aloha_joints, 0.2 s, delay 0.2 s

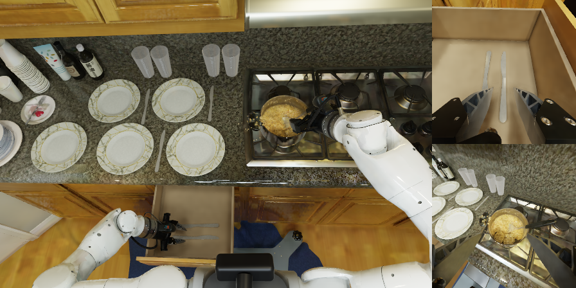R joints 78 -38 -64 -103 132 46 -5, 528 -216 310, 65 28 -70, 39 -92 0, 84. L joints 34 1 8 -105 -27 -12 -48, 235 245 -137, 0 -61 -79, -100 1 0, 40. Camera 0 6 1144, 46 7 -88, 0 -100 -8
[0.594, 0.023, 0.140, -1.837, -0.464, -0.204, -0.830, 0.47, 1.367, -0.664, -1.115, -1.799, 2.299, 0.800, -0.087, 1.00]

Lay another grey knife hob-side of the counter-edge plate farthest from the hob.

[0.635, -0.047, 0.178, -1.761, -0.435, -0.251, -0.758, 0.28, 1.367, -0.664, -1.115, -1.799, 2.299, 0.800, -0.087, 1.00]
